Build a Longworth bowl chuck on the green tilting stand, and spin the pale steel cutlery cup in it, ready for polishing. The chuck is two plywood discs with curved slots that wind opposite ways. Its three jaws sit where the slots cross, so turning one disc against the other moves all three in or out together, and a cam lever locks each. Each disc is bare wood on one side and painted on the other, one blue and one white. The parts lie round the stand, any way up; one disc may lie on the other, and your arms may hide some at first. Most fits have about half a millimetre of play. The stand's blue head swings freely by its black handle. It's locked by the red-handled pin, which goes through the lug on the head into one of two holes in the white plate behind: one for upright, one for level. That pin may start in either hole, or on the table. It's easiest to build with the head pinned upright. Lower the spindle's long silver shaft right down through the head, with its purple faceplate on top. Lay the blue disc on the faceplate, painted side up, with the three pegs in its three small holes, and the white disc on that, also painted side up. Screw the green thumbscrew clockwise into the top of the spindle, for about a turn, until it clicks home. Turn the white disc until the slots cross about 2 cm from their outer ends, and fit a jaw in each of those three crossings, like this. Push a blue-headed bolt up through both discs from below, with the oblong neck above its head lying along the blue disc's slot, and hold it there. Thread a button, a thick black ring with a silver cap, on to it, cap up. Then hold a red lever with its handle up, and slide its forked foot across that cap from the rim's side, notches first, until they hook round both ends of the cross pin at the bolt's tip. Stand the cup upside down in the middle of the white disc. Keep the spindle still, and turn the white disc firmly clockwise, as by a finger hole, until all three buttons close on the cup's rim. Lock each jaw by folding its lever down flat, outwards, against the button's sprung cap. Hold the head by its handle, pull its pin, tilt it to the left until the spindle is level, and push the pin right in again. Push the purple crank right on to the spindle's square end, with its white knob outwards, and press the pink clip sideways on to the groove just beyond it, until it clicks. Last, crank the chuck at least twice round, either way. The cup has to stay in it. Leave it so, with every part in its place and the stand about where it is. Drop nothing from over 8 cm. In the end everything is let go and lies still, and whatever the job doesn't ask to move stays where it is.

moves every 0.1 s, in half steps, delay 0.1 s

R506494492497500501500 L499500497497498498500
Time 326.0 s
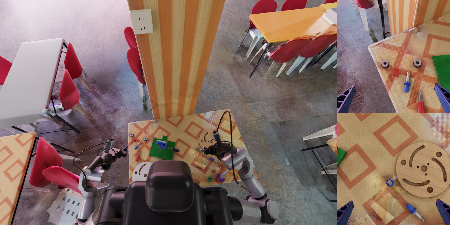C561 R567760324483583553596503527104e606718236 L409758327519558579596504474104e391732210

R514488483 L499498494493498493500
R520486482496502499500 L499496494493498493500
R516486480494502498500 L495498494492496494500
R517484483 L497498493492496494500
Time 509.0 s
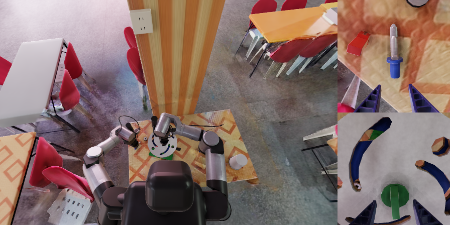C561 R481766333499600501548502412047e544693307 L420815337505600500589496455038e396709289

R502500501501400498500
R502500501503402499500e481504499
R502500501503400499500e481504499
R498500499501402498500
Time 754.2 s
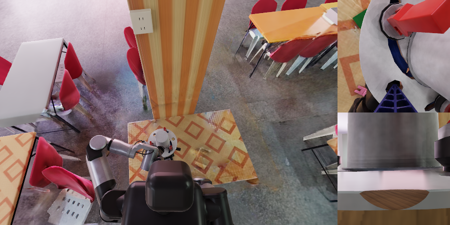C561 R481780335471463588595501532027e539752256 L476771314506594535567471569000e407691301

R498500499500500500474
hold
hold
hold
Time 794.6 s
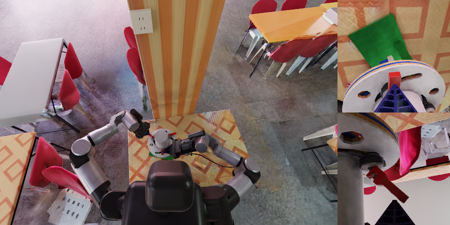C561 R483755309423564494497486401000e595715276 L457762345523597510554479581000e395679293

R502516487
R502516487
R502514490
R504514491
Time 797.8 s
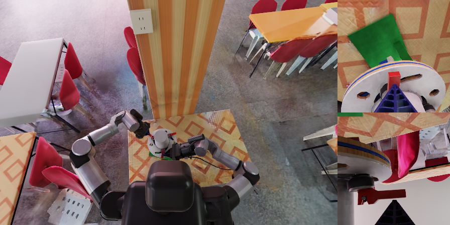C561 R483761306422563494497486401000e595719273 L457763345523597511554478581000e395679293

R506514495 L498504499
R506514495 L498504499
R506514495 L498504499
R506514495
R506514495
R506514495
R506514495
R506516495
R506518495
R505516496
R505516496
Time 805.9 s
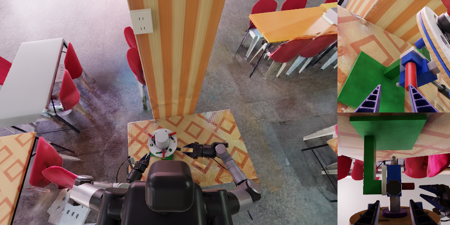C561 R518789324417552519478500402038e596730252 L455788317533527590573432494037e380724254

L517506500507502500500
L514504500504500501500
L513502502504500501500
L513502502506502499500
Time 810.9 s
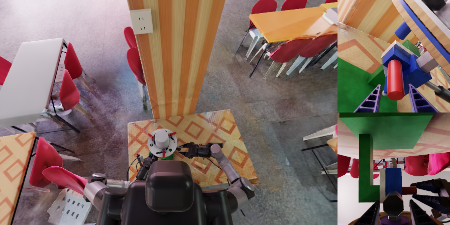C561 R510793326415549519478500402038e590735255 L469792325535516592574434484037e392736258

R497502505 L504500505
R497502505 L505500503
R497502505 L505500503
R498502503500500500472 L502502501501500498475
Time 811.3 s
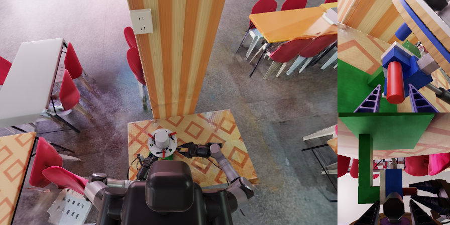C561 R509794326415549519478500402038e590736255 L469792326535516592573434484037e392736258

R501502503500502500472 L500500500501500498475
R502500501500502500485 L500500500500500500487
R502500501500500500490 L501500498500500500492
R502500501500500500490 L501500498500500500492
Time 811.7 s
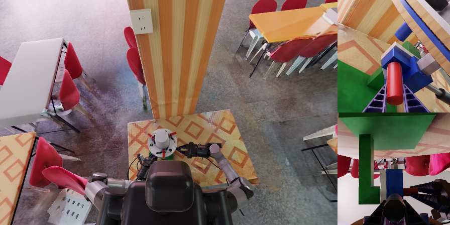C561 R509794326415549520477500403022e589736255 L469792326535515592573434483022e393737258

R502500501500500500490 L501500498500500500492
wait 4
R500500500
hold
hold
hold
L498500496
L497500493
L498500492
L498500492
L497500491
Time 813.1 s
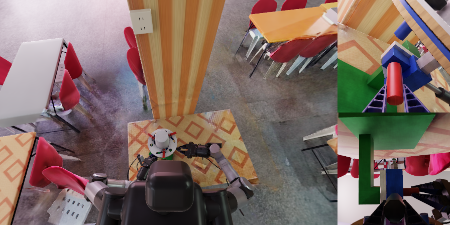C561 R509794326415549519478500403022e589736255 L469792325535515593573434483022e393737258

L498500492
L498500492
L498500492
L498502492
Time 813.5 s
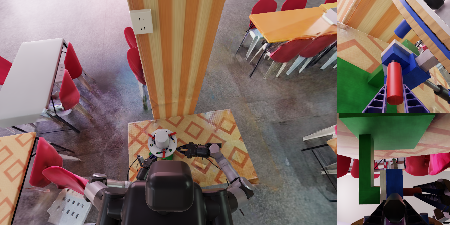C561 R509794326415549519478500403022e589736255 L469792323535515593573434483022e392737257

L498502492
L498500492
L498500492
L499502494
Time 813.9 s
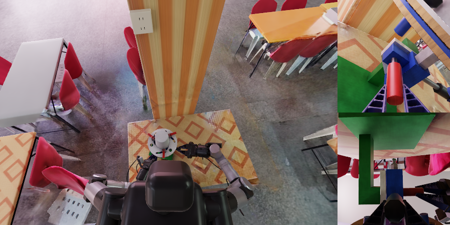C561 R509794326415549519478500403022e590736255 L468792322535515593573434483022e392737257

hold
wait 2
R500488500500500493490 L498504499
R499476502497500486490 L498508499
R497472501497500486490 L500510500
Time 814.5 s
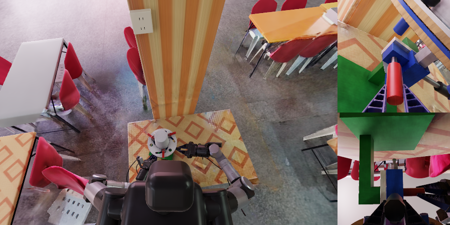C561 R509792326418554519477500403022e592733256 L468792322535515593573434483022e392737257

R496470499498498489490 L502510501
R494470501498498489490 L501510498
R494472501498500489490 L501510498
R492470502499500487490 L501510498
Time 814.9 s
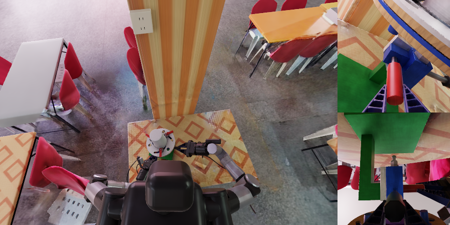C561 R509786326424563518477500403022e597726260 L469794322535515593573434483022e393738257

R489470502497498486490 L503510499
R489470502498498489490 L503510499
R488470504498498489490 L503510499
R486470503497498486490 L503510499
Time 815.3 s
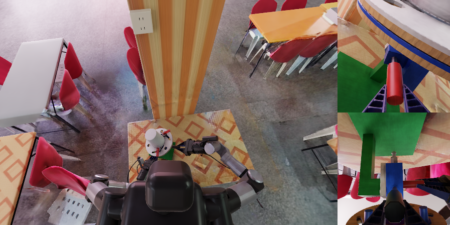C561 R507782326430570516477499403022e599720264 L469796322535515593573434483022e395739257

R486472503499498487490 L503510499
R483472503501498488490 L504510498
R483474503499500487490 L504508498
R483474503498498489490 L504508498
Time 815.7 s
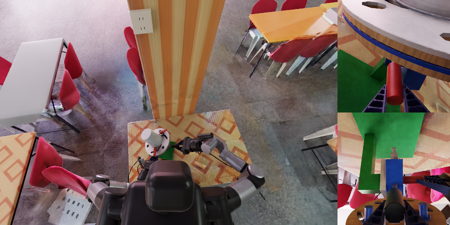C561 R505777327438577515477500403022e599715271 L470797322535515593573434483022e396740256

R481474504498498489490 L504508498
R481476504497500486490 L504508498
R481478504498500489490 L504508498
R478478504498498489490 L506508499
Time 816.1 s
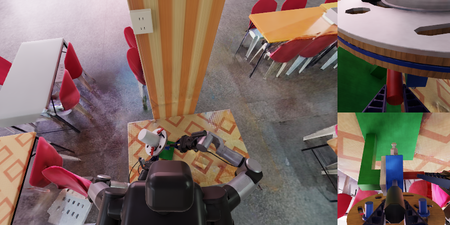C561 R502773328445583513477500403022e596712278 L471799321535515592573434483022e397741256

R478480504497498486490 L506508499
R478480504496500488490 L506508499
R478482504496500488490 L506506499
R477484506497498486490 L506506499
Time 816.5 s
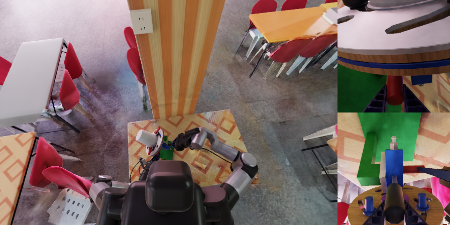C561 R498769329456589510477500403022e589710286 L473800321535515592573434483022e399742256

R478484504498498489490 L506506499
R478486504496500488490 L506506499
R478488504496500485490 L506504499
R478488504497500486490 L506504499
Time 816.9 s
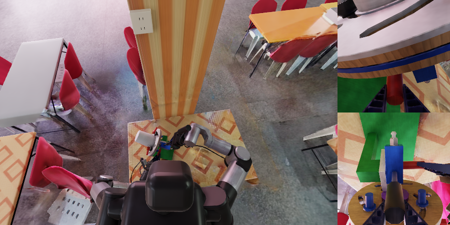C561 R494766330464593508477500403022e582708293 L474801320535515592573434483022e400743256

R478490504498500489490 L506504499
R478492504498498489490e457498524 L506504499
R481492504497498491490e458498522 L506504499
R483492503496500492490 L503504499
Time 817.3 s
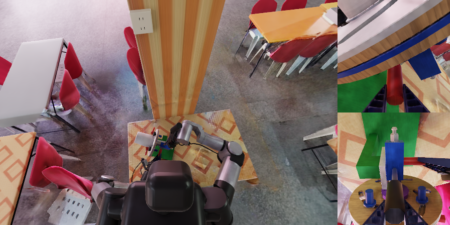C561 R489765331471596507478501402022e573706298 L475801320535515592573434483022e401743256

R486494503497502491490 L503502499
R486496503498500492490 L503502499
R486496503497500493490 L503502499
R487496501499500494490 L503502499
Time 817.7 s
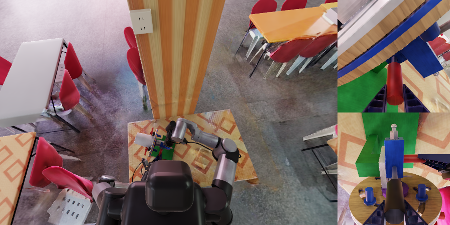C561 R486764332478597505477500403022e566704302 L476802320535515592573434483022e402744256

R489496502499500494490
R489496502 L502502501
R490498500498500496490
R493498500 L502502501
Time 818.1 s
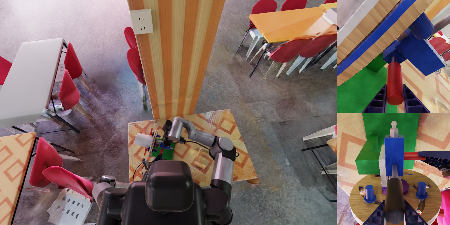C561 R485764332481598505478500403022e563703303 L477802320535515592573434483022e402744256

R493498500498500496490
R493498500 L500502500
R493498500498500496490 L500502500
R493498500 L500502500
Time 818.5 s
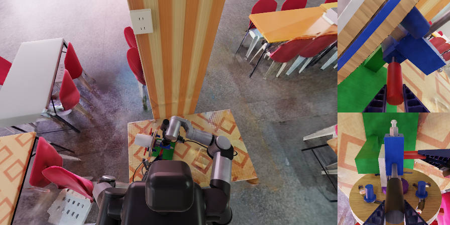C561 R484763332483599504478500403022e559702304 L477802320535515592573434483022e403744256

R493498500498500496490 L500502500
R493498500 L502502501
R492498502498500496490 L503502499
R493498500
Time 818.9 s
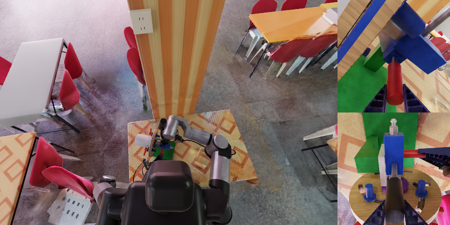C561 R482763333486599503477500403022e556701305 L478802320535515592573434483022e403745256

R493498500501500496490
R493498500 L500502500
R494498498
Re495488504
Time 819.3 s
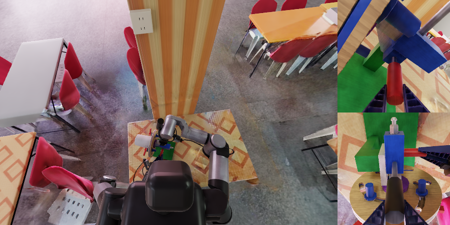C561 R481763333488599503477501403022e554700306 L478802320535515592573434483022e403745256

Re496488502
hold
hold
hold
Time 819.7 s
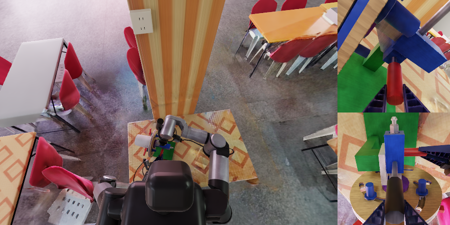C561 R481763333488599504477501403022e554699306 L478802320535515592573434483022e403745256

L499500504
L502500508
L502500508
L500500510
L502500511
L500500510
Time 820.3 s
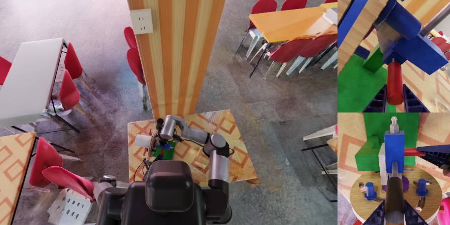C561 R481763333488599504477501403022e554699306 L478802321535515592573434483022e404745257

L500500510
L502500511
L500500510
L500500510
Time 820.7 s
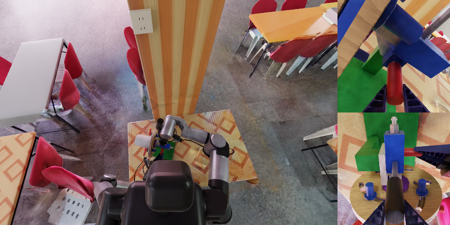C561 R481763333488599504477501403022e554699306 L479802323535515592573434483022e404745257

L501500513
L502500511
L500500507
L500500500
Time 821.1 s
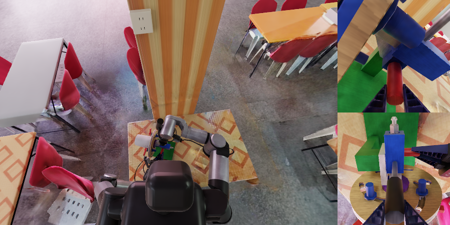C561 R481763333488599504477501403022e554699306 L479802324535515592573434483022e404745258

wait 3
R498498499498500499517
R498498499498500499517
R501488498498500499512 L499500502500500500515
R504478498 L499500502500500500515
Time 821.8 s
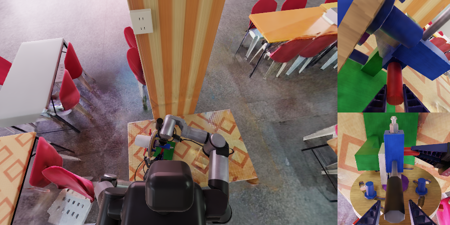C561 R481762332489599503478500403038e553698306 L479802324535515592573434483026e405745258

R503470499 L501498503500500500510
R503474499 L501496503
R507476500502498501500 L498494492503504499500
R513474499 L495492482
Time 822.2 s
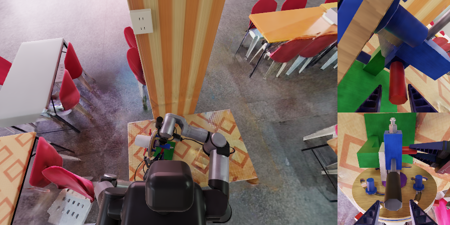C561 R482757332489599503478501402038e554695306 L479802323535515592573434483036e404744258

R511476498503498499500e513470502 L493494478500506500500
R512496501505496496509e513476502 L496492478498506499500
R521514505506494495509 L496492478501506498500
R523522502508494496505 L497492476501506498500
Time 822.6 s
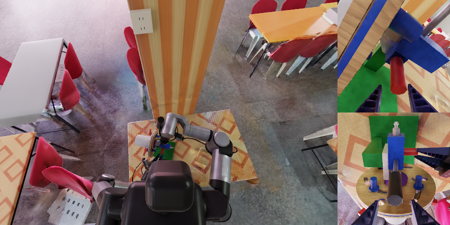C561 R485755332490599506481504402046e557692306 L477802319539515591573434480036e401743257

R520524502508496496500 L495496487
R517524500505494496500 L501494496
R519524504505494496500 L503494499
R519526504505496496500 L503494499
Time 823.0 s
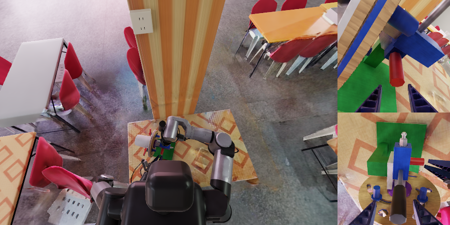C561 R489760333493599511485510402047e560694306 L476802317540516590573434480036e400742257

R514522500503496495500 L503494499
R514520500503494495500 L503496499
R518522503505494496500 L502496501
R520526502505494496500 L502496501
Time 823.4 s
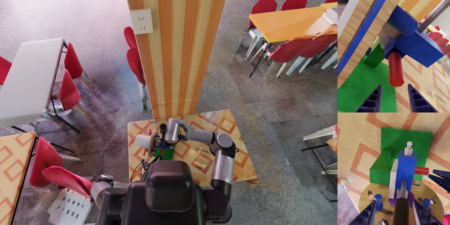C561 R492764334495599515489514402047e562695305 L476802317540516590572434480036e400742257

R519526501503494495500 L502496501
R518524503503494495500 L503496499
R519524504506494495500 L503496499
R518524503505494496500 L502496501
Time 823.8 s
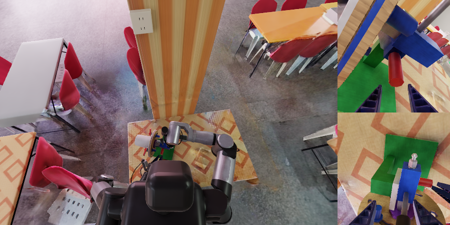C561 R496769335498598519494519402047e564697304 L476801317540516590572434480036e400742257

R517524500503494495500 L502496501
R520524499505494493500
R520524499506492495500
R520524499505492496500
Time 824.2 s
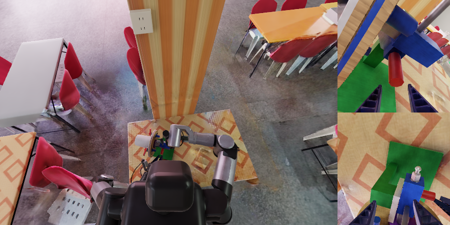C561 R499773335500597523499523403047e566698303 L476801317540516590572434480036e400742257

R520524499503492495500
R520526499505492493500
R520526499505494493500
R514516497
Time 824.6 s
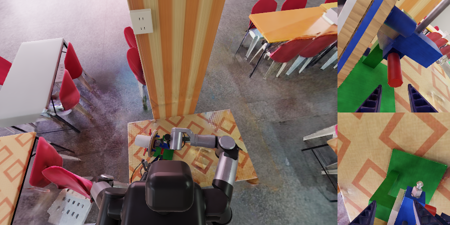C561 R503778335503596526505526404047e568700302 L477801317540515590572434479036e400742257

R513516499502494497500
R517520500505492496500
R522526496505492493500
R519524496505490493500
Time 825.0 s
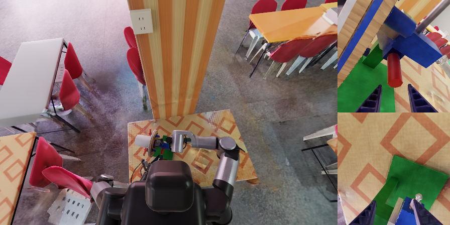C561 R506781335504595530511529405047e570701301 L477801317540515590572434479036e400742257

R519524496505490493500
R522524496503492492500
R515518496501494496500
R515518496502492497500e508516491
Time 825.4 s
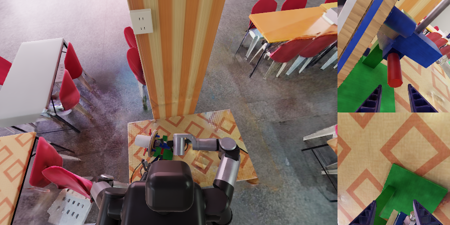C561 R509785335506594532518531407047e571703300 L477801317540515590572434479036e400742257

R518522495505490493500e510520490
R520526492505490493500
R519524494505490493500
R522524493503490492500
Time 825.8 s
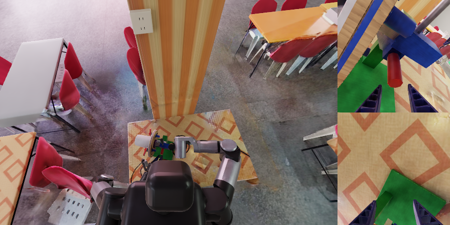C561 R513790334508593537526534410047e573705299 L477801317540515590572434479036e400742257

R516520494502492494500
R517522493503490492500
R518524491505488493500
R521526490503488492500
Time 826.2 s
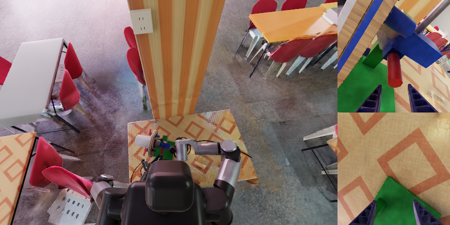C561 R516794333509591541534535413047e574707298 L477801317540515590572434479036e400742257

R521524490503488492500
R518524491505488493500
R513516492502494494500
R512516489502492494500
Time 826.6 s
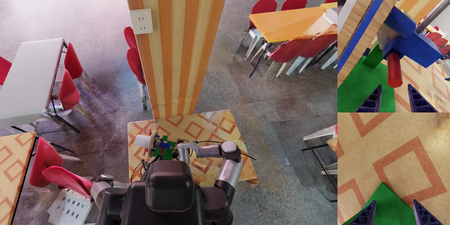C561 R520798332511589544542536417047e576708296 L477801317540515590572434479036e400742257

R514518490503488492500
R520526485501486491500
R518524488503486492500e512516486
R515520489502488494500e511516488
